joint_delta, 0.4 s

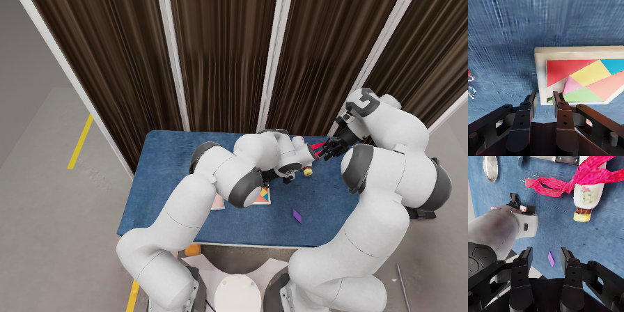R joints -19 22 -3 -104 26 95 -92, 516 -335 207, -28 56 -78, 18 -76 -62, 40. L joints -38 46 -6 -94 31 105 -19, 470 -45 24, -6 64 -76, -100 -7 1, 24. Camera -127 35 1111, 56 2 -83, 7 -100 2

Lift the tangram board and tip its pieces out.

R500500500500500500500499 L499504502503502503498498
